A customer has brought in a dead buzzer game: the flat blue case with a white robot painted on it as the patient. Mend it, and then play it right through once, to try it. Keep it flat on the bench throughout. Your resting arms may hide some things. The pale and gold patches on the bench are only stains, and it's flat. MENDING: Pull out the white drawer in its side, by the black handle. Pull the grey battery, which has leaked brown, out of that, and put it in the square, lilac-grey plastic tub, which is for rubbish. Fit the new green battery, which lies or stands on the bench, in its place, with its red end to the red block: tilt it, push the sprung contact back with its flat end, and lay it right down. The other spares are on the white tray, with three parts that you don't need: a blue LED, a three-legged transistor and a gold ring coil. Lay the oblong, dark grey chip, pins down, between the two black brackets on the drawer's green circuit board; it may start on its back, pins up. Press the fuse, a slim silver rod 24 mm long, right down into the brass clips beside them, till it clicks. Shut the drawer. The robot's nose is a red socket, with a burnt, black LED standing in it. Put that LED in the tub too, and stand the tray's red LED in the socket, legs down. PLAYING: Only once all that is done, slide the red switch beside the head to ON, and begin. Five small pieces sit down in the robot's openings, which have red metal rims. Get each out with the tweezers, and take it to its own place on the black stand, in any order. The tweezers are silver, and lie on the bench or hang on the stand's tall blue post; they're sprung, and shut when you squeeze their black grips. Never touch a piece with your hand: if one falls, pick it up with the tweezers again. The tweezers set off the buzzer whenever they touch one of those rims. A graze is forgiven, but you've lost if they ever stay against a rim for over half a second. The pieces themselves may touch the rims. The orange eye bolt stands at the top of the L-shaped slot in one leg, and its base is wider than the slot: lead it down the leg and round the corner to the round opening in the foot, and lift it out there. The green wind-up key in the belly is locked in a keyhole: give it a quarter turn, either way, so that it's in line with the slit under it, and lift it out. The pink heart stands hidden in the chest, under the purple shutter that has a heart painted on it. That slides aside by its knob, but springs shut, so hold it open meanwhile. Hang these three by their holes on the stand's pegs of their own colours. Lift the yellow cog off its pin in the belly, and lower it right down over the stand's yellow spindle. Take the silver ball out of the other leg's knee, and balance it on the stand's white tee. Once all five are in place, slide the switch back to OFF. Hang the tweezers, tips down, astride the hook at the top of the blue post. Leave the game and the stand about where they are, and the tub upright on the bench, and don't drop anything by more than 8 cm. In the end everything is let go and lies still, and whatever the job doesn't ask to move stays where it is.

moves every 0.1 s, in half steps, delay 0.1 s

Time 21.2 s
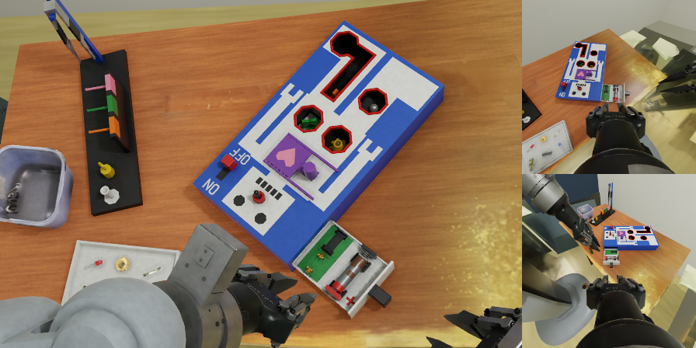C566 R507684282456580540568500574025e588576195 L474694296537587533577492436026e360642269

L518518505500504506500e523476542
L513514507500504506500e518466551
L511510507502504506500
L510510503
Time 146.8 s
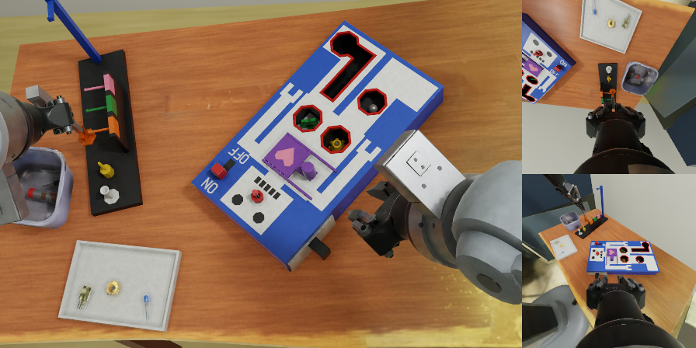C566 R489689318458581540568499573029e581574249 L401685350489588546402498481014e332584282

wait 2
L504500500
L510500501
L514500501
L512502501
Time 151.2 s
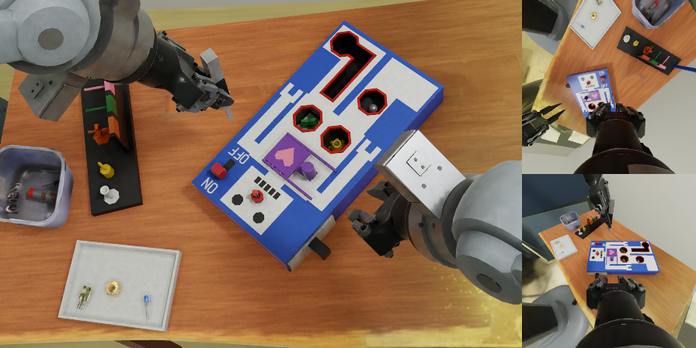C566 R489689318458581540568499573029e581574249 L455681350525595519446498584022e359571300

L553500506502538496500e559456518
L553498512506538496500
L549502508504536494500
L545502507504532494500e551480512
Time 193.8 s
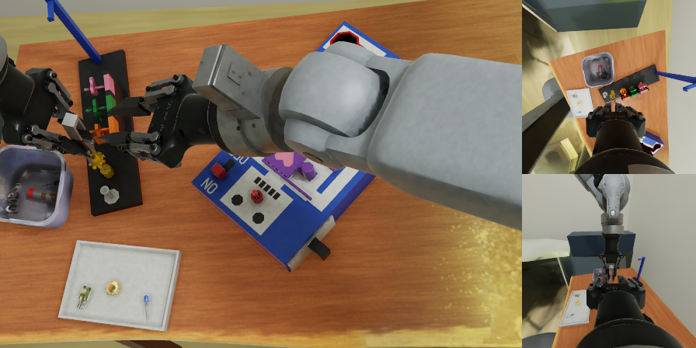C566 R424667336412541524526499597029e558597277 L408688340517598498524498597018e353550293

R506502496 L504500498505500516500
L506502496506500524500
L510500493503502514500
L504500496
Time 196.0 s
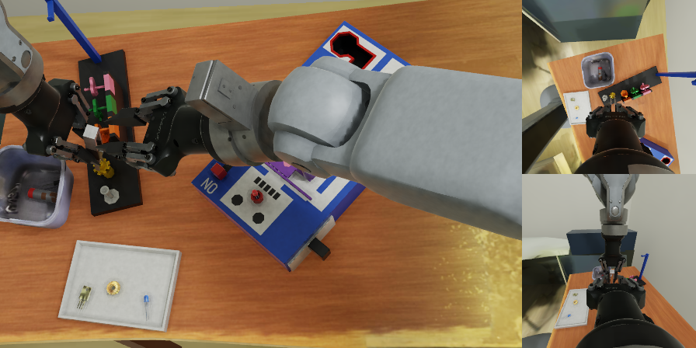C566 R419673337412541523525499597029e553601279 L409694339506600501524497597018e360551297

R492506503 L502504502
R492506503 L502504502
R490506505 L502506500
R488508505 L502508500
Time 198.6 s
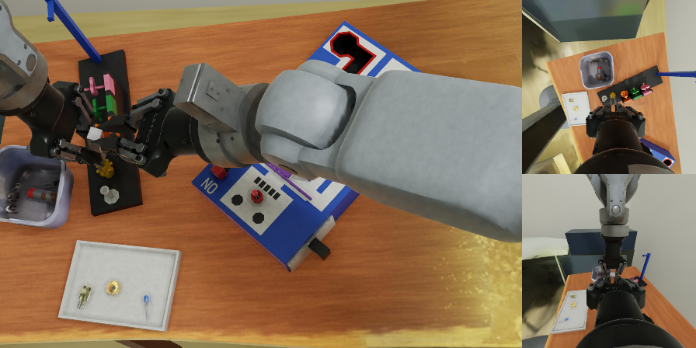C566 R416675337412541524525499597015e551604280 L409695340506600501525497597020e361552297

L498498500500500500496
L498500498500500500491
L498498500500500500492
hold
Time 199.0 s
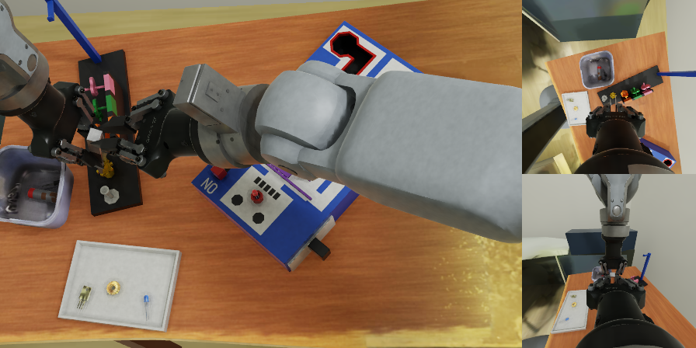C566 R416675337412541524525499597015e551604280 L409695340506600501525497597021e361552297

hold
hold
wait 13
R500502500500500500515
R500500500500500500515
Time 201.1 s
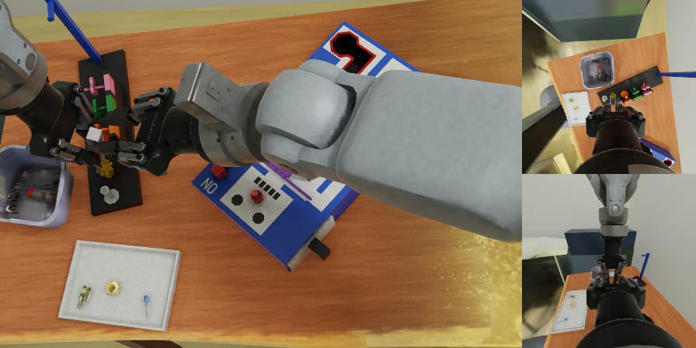C566 R417675338412541524526499597029e551604280 L409695340506600501524498597020e361552297

R498498496
R510494493
R521488492
R547480490
R561472487
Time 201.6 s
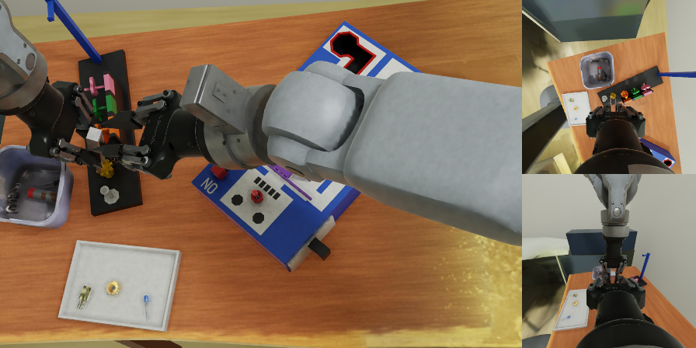C566 R420673336412541523525499597029e555602277 L409695340506600501524498597020e361552297

R551478490
R547492480500504498500e541498461 L502496500
R554504466500506496500e548502450 L502490500
R563508459498508498500 L500486500
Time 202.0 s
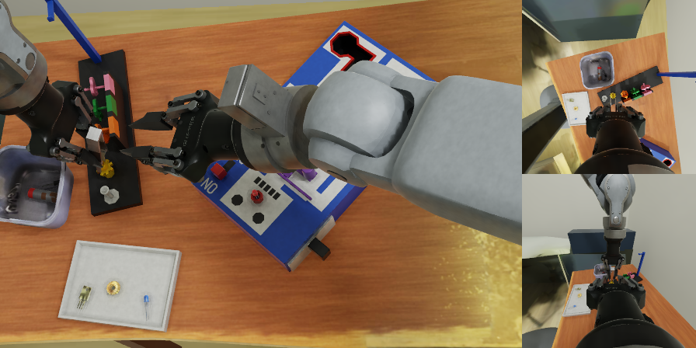C566 R431671332413543526527498596029e563600271 L409694340506600501524497597020e360552297

R538504475 L500492498
R538510473498506498500 L500488498
R547514464498508496500 L500482496
R561522455496510494500 L500476498
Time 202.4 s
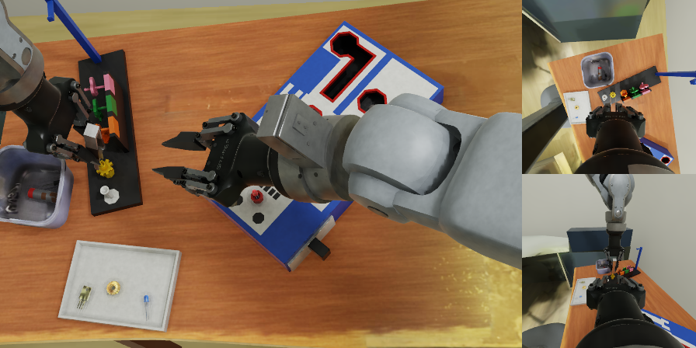C566 R440673326415544529532499595029e570599262 L409691340506600501525497597020e360550296

R536514471498506498500e527504458 L500486498
R536512471498506498500e527506456 L500482498
R547514464498508496500 L498474498
R561518457498510496500 L498466500
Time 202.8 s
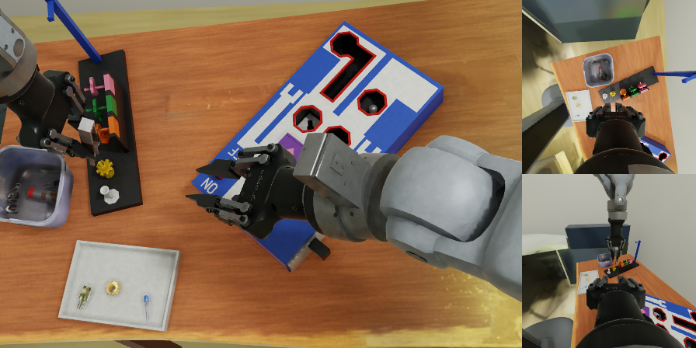C566 R448675320417546532535499594029e576599255 L409688340506600501525497597020e359548295

R538512471498506498500 L500480498
R538512471498506498500 L526490502502492498500
R548514466500508496500 L552492504502484494500
R561522455498510494500 L571488507503484492500
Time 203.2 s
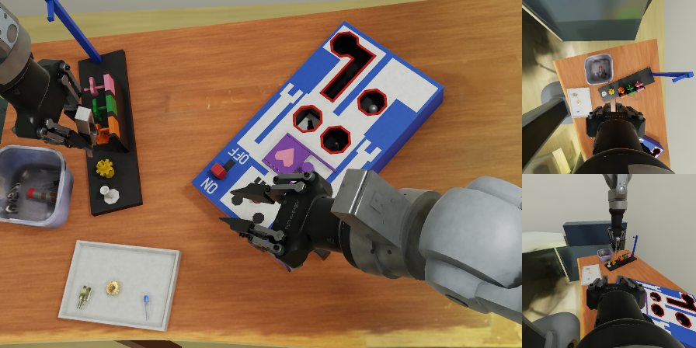C566 R458679313420549536541499591029e581596244 L414683341508600503518496598020e359546294

R536512471498506498500e517498455 L542494505502492496500
R536510473498506498500e517498453 L544500503502490496500
R550514466498508498500 L557502508504482494500
R563520457496510496500 L575500510503482492500
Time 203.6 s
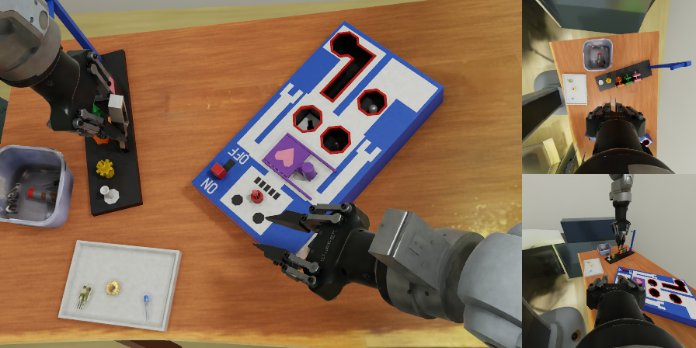C566 R467681306423550539545499590029e585595235 L425682343512599506507493599020e361547296

R538514473498506496500 L546502505502492494500
R513504491 L545502507504490494500
L557502512503482492500
L575502508503482490500
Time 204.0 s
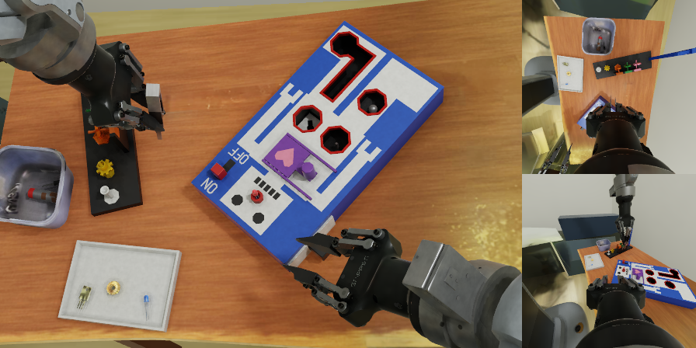C566 R471683302425552540546499589029e587593229 L436682344516598510497491600020e364550298

L545502507502490494500
L543502507502490494500e529500510
L557500512501484492500e537500511
L573500513503484492500
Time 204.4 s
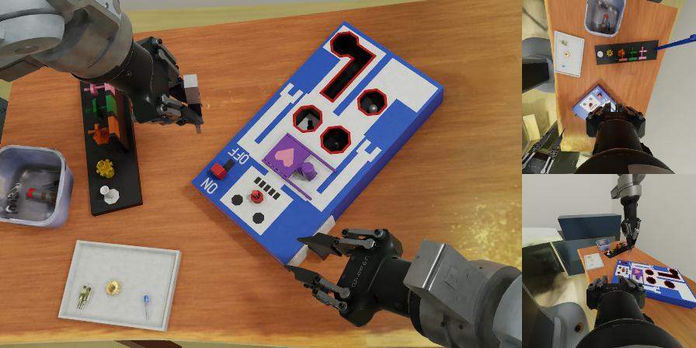C566 R472683302425552540547499588029e587593229 L448683346521597513486490599020e368553300

L541500511502490494500
L542502505500490494500
L557500514501482490500e533510510
L577502510503482488500e543512513
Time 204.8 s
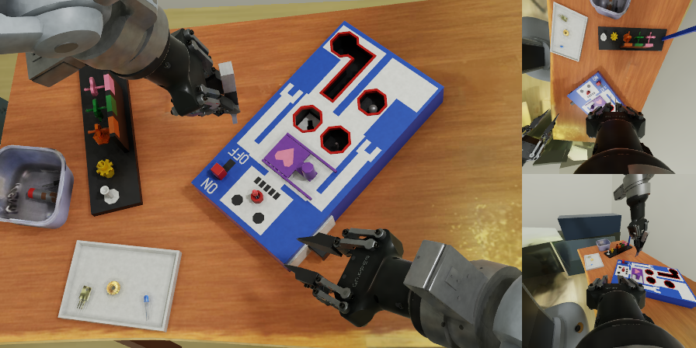C566 R472683302425552540547499588029e587593229 L459682348525595516475490596020e373556302

L541502507502490494500
L541502507500490494500
L559500514501484490500
L577502512501484488500
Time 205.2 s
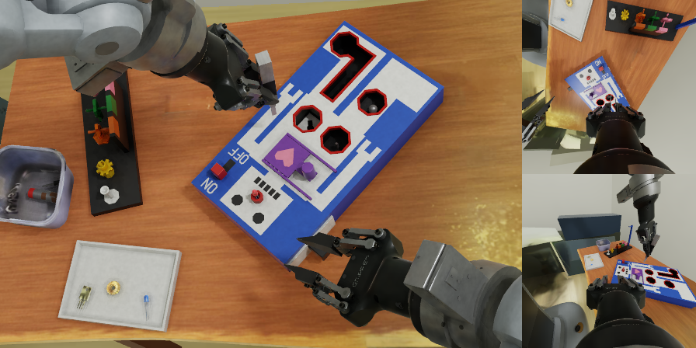C566 R472683302425552540547499588029e587593229 L470682350529594520465491593020e379558304

L545502507500490494500
L543500511500490494500
L555500514501484490500
L565502509501486488500
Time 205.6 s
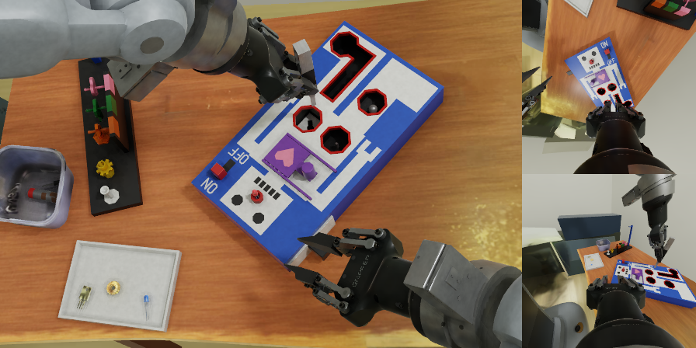C566 R472683302425552540547499588029e587593229 L481682352532592523455493589020e383563306

L546502505499490492500
L531510508500492494500
L525518508500494496500
L520524504500494498500
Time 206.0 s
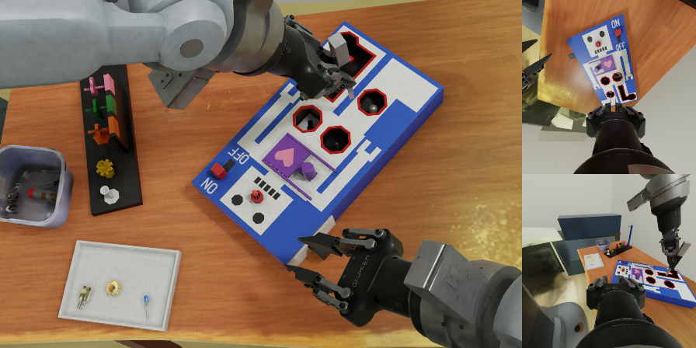C566 R472683302425552540547499588029e587593229 L488684353535590525450496587020e387567307

L518516505500496496500
L514512503e500528502
L510510503500496498500e496528502
L510510501
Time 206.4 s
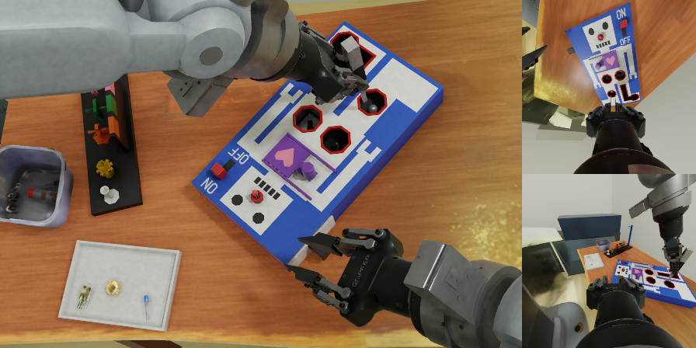C566 R472683302425552540547499588029e587593229 L491687354536590526448497585020e389572307

L508510499
L510510501500498498500
L510510503
L506506502
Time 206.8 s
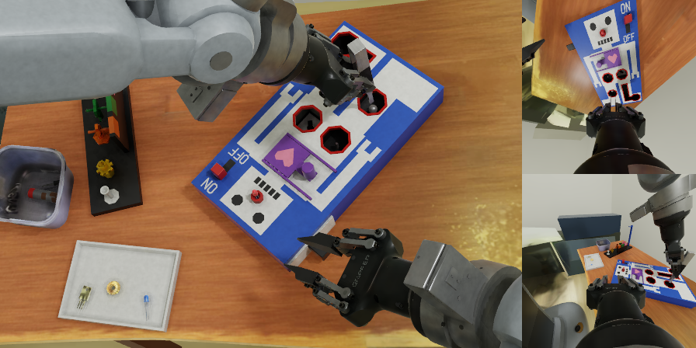C566 R472683302425552540547499588029e587593229 L493689354537589526446497584020e390575307

Le494514500
Le492512501
hold
hold
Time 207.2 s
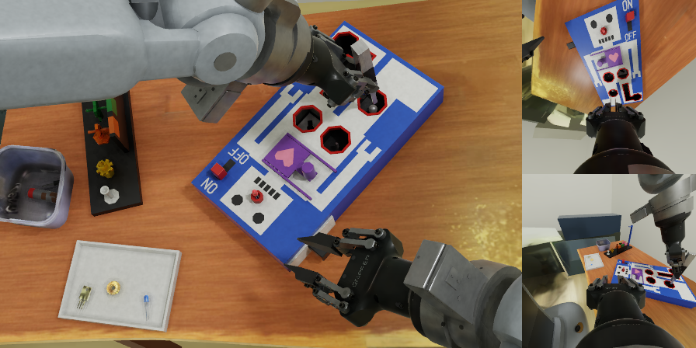C566 R472683302425552540547499588029e587593229 L493689354537589526446498584020e390577307

hold
L498504502
L498508502
L500514500
L500522498
L502524498
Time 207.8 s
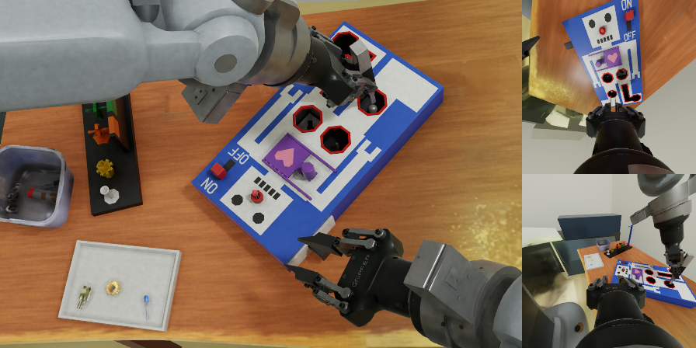C566 R472683302425552540547499588029e587593229 L493691355537589526446497584020e390578307

L502522498
L502514500e494524498
L502514498e492524499
L500512500
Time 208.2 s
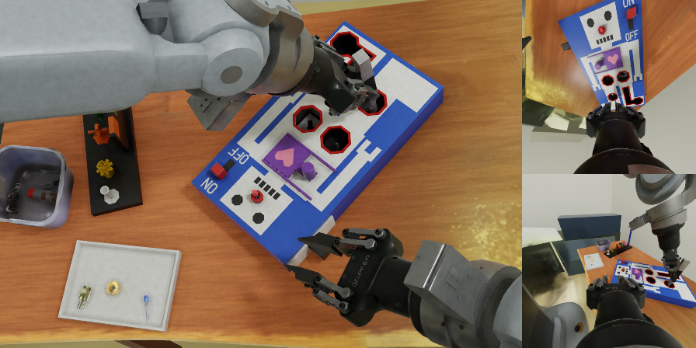C566 R472683302425552540547499588029e587593229 L493695354537589526446497584020e390581307

L500510500
L502510500
L502512498
L502508498
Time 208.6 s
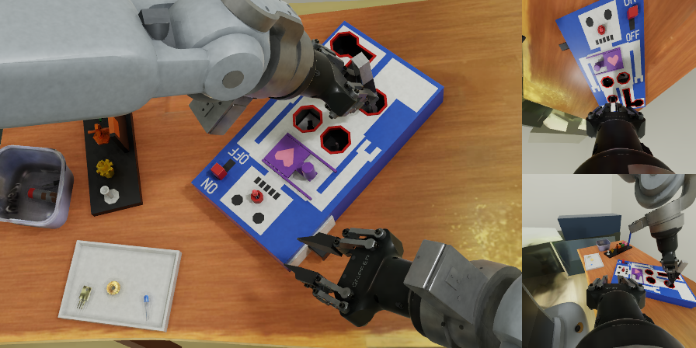C566 R472683302425552540547499588029e587593229 L493697355537589526446497584020e390583307

L502504500
hold
hold
hold
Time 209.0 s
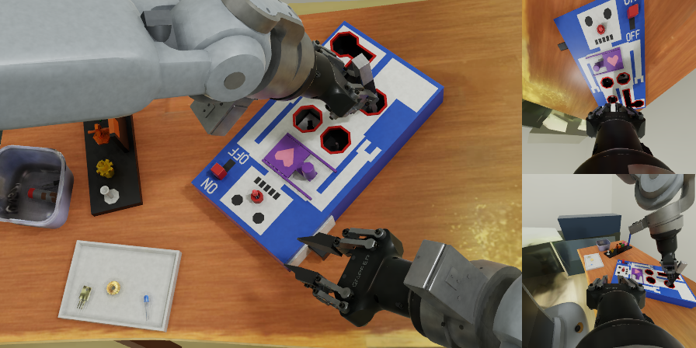C566 R472683302425552540547499588029e587593229 L493697355537589526446497584020e390584307

L502500496
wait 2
L500500500500498500493
L500500500500498500493
L502500498500500498494
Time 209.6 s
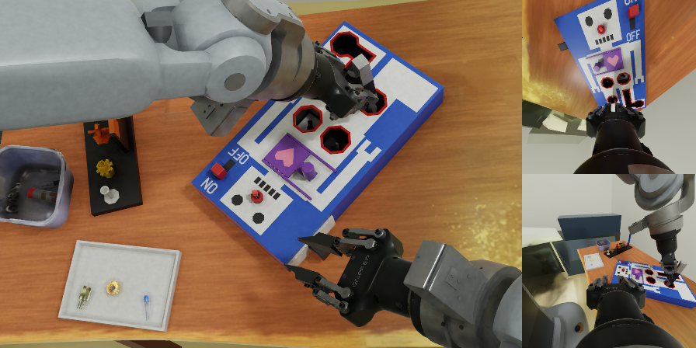C566 R472683302425552540547499588029e587593229 L493697355536589526446497584018e390584307

L502500498500500498495
L498500500500500500495
L500500502500500500495
L500500502500500500505
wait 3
L500492500
L500484500
L500476500
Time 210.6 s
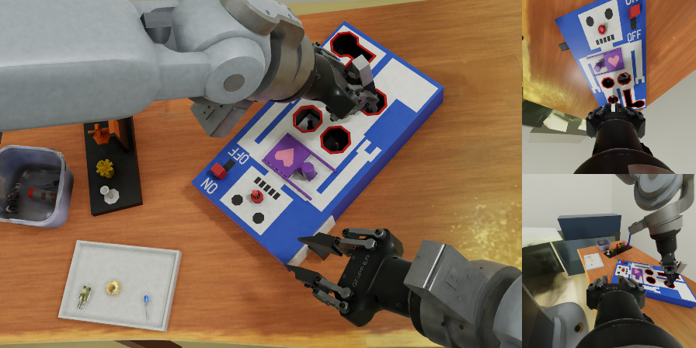C566 R472683302425552540547499588029e587593229 L493696354537589526446498584018e390583307

L498474502
L498464502
L500452502
L473458494502506500500
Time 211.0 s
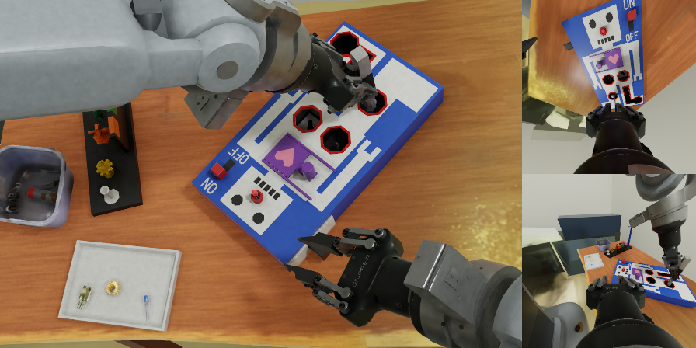C566 R472683302425552540547499588029e587593229 L493690354537589526446498584018e386579307

L445472484500512502500
L428486481498512502500
L434490479500514502500
L432496477500514502500
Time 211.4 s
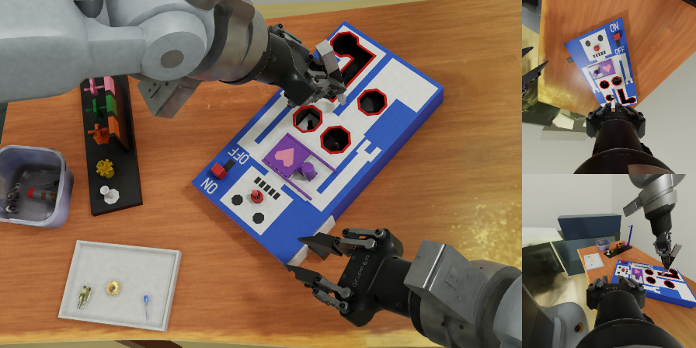C566 R472683302425552540547499588029e587593229 L481685352538589523454497589018e377573306

L428500477498514502500
L453500485498510500500
L453500485500510500500
L442498480500514500500e463468485
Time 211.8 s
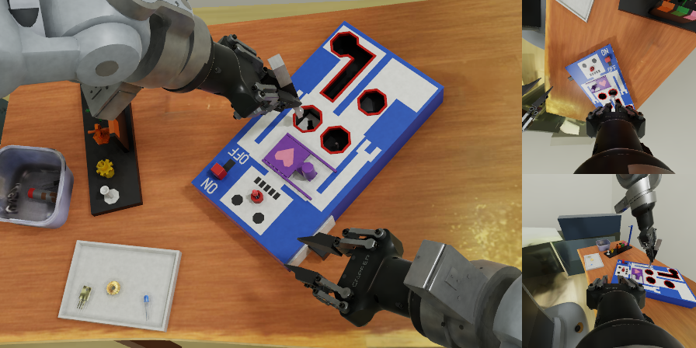C566 R472683302425552540547499588029e587593229 L471685349540590520460497592018e368569303

L422500482498514502500e454466479
L451498488500510502500
R477490514500494502500 L453498485500508500500
R454480528500490504500 L442498478500514500500
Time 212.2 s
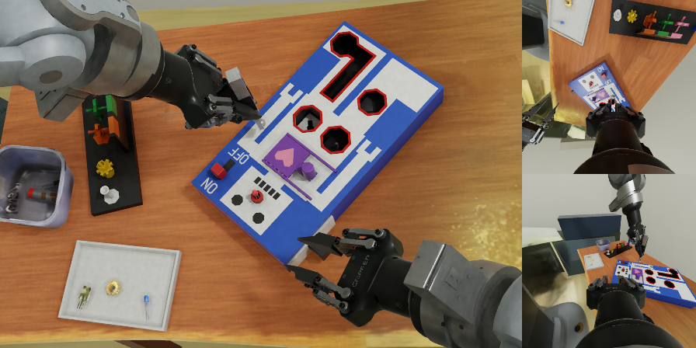C566 R470683303424552539546500589029e586593231 L459685345541590515470498595018e360565300

R441472539502486504500 L422500482500514502500
R462482527502490502500 L453500487498508500500
R462482529502490504500 L455498487498508500500
R454482530500488504500 L441498482500514500500
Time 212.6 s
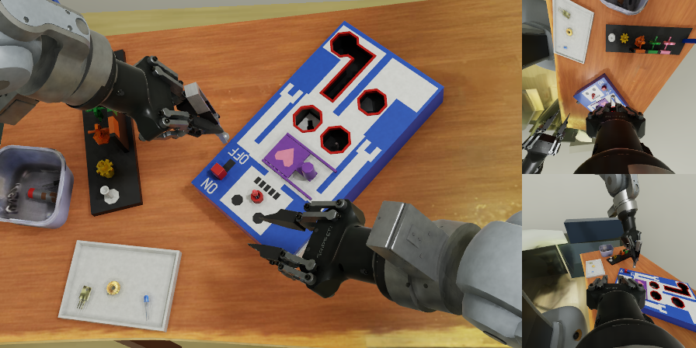C566 R461679308420550533539500592029e583596239 L448685342542590511478498598018e352562296

R443474538502486504500e476526550 L423500484500514500500
R462482529502492502500e482520529 L451500486500508500500
R462484527502492502500 L453498487500508500500e464500477
R454484528500488502500 L443496482500514498500e458500471
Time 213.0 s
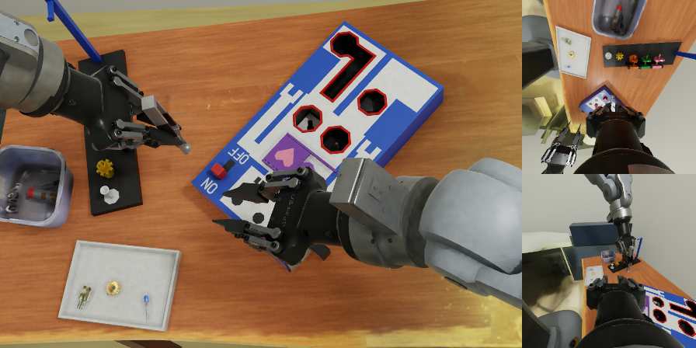C566 R452675313417548528531500595029e579599248 L435685339542590508487498599018e345560291

R443474538502486504500 L427498483500512498500
R462482531502490502500 L453498489500508500500
R462484527502490502500 L453498489500508500500
R454480531502488504500e467520541 L443498484500512498500
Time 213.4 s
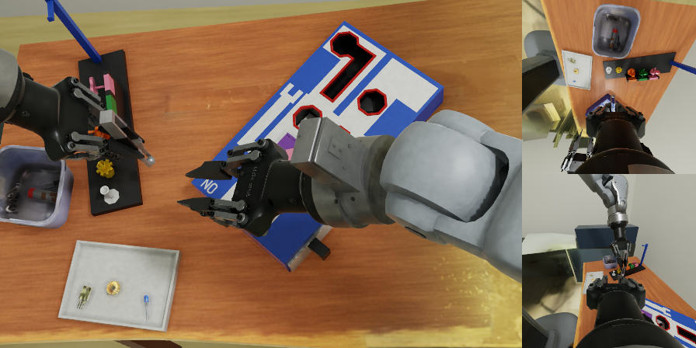C566 R443671319413546521523500597029e574602256 L424684336544590504495498600018e338560286

R443472538502486504500e459524547 L423500484500512500500
R464484529500492502500 L449500490500508500500
R460488527500492502500 L464512495500506498500
R448488530500490504500 L461530491500508498500
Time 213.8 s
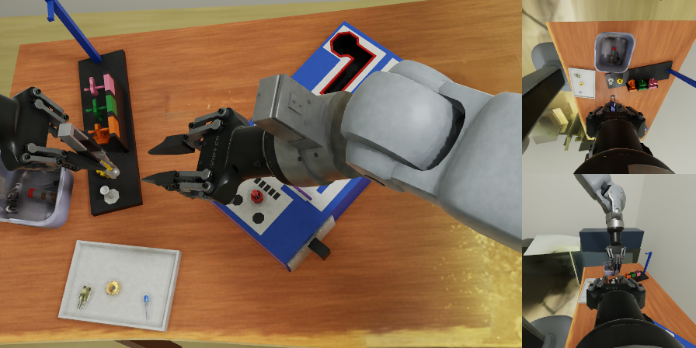C566 R434668324411544514516500599029e567605264 L414685334545589501503498600018e334560282

R438480535502488504500 L451540490500506500500
R462488525502492502500 L467526492
R467498518 L486510499
R467506513
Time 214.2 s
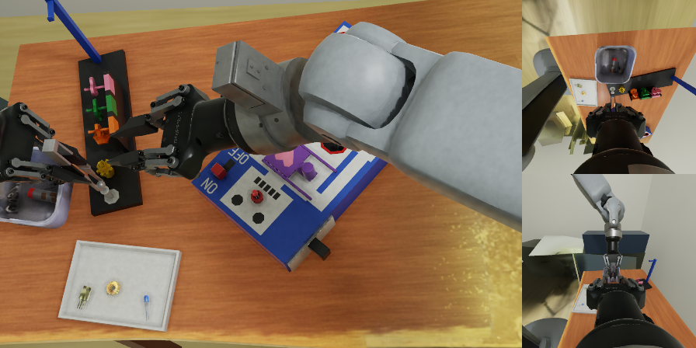C566 R425665329410542510510499599029e560606271 L407690332545589499505498600018e332562281

R464506507500498500500e473522514
R474508506e477522510
R478506506498498502500
R482506503
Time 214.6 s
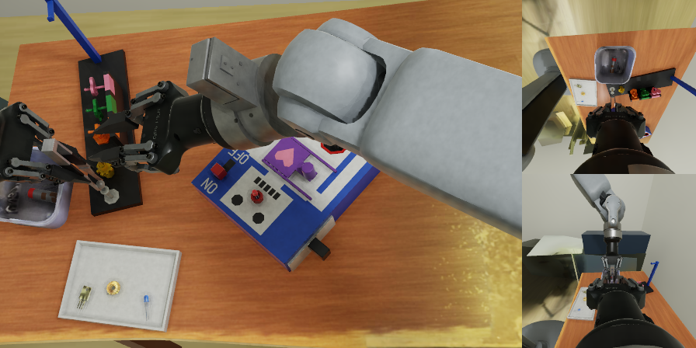C566 R420666330409541509509499600029e556609274 L407690332545589499505498600018e332562281

R484504503
R486502503
R486502503
R486504503500498500500
